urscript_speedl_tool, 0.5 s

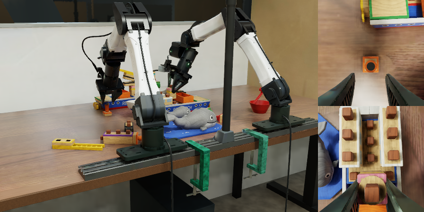R 55 278 1403, -44 86 -24, -47 1 88, 31. L -214 308 1339, -21 87 45, 90 0 43, 42. Camera 379, 0 24 97, 100 0 0

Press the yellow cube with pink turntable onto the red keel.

speedl(in_tool([-0.002, 0.000, 0.005, 0.00, 0.00, -0.01]), a=5) # right
rq_move(202) # right
speedl(in_tool([0.000, 0.000, 0.001, 0.00, 0.00, 0.00]), a=5) # left
rq_move(146) # left
